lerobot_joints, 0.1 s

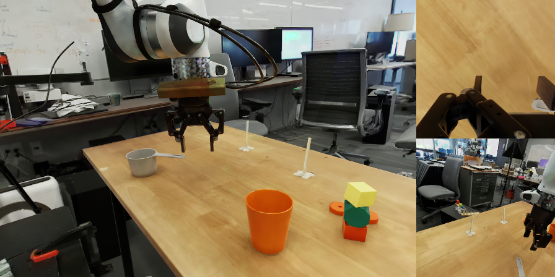R joints -17 18 37 -131 -20 145 -18, 497 188 95, 1 0 -100, -80 60 -1, 69. Camera 194 -352 313, 50 81 -30, 84 -54 -5
{"j1.pos": -17.3, "j2.pos": 18.5, "j3.pos": 37.0, "j4.pos": -131.4, "j5.pos": -20.2, "j6.pos": 145.4, "j7.pos": -18.4, "grip.pos": 78}

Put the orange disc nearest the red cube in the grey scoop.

{"j1.pos": -20.7, "j2.pos": 18.4, "j3.pos": 37.1, "j4.pos": -129.8, "j5.pos": -18.2, "j6.pos": 143.0, "j7.pos": -26.3, "grip.pos": 81}
